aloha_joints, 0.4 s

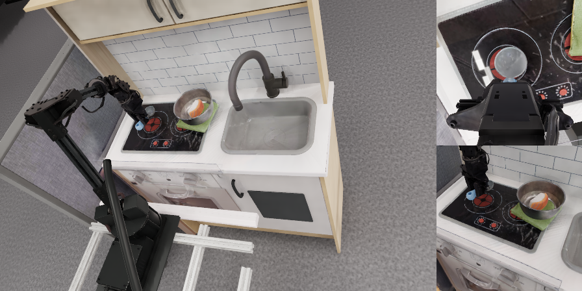R joints 22 19 15 2 55 35, 309 129 119, 0 0 -100, -26 -97 0, 19. Camera -185 -509 764, 49 43 -76, 25 -90 -34
[0.384, 0.324, 0.269, 0.042, 0.966, 0.613, 0.38]

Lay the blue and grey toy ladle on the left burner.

[0.398, 0.434, 0.246, 0.042, 0.885, 0.633, 0.78]
